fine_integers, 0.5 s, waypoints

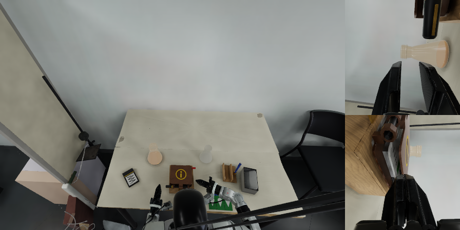R 260 -79 124, 47 87 -16, 10 13 99, 0. L 233 135 116, 98 -17 9, 9 -1 -100, 21. Camera -116 59 1077, 68 0 -73, -1 -100 -1
25963,-7891,12370,5686,21111,18087,0,23312,13464,11607,-10613,12585,-13781,2080

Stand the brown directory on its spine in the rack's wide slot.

26028,-8312,11932,5347,21325,17872,0,23484,13770,11721,-10582,12528,-13720,1970
